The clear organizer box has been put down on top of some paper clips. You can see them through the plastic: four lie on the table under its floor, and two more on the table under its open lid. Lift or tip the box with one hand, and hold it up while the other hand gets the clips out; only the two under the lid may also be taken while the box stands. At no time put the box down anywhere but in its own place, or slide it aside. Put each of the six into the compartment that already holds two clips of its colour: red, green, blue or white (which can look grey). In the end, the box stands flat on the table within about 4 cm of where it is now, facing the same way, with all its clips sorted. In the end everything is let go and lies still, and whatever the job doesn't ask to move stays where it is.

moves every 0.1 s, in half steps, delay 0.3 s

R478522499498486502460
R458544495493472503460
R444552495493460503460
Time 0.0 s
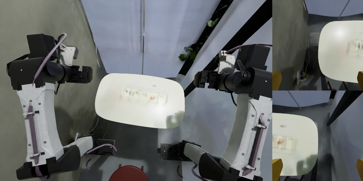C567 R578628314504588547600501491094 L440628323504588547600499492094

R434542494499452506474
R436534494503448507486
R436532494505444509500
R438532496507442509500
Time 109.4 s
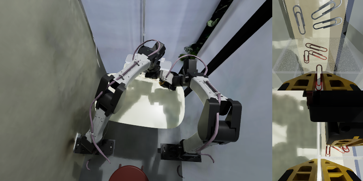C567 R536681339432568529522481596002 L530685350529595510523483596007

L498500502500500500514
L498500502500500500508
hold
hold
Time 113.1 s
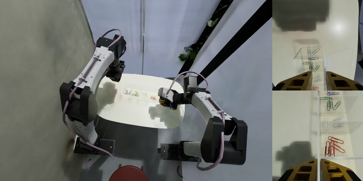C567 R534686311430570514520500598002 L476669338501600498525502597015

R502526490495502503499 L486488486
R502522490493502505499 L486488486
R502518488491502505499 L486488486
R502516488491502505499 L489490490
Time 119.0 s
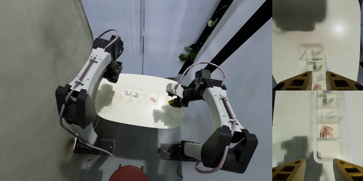C567 R545672310438578512521501598034 L473668336500600499526501597015

hold
hold
hold
hold
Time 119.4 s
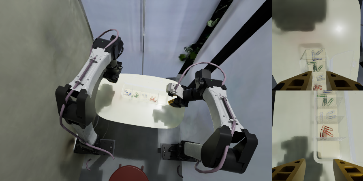C567 R545672310438578512521501598034 L473668336500600499526501597015

hold
hold
hold
hold
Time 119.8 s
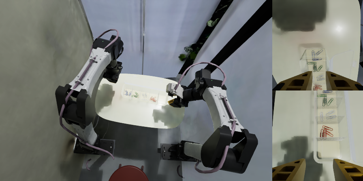C567 R545672310438578512521501598034 L473668336500600499526501597015

done
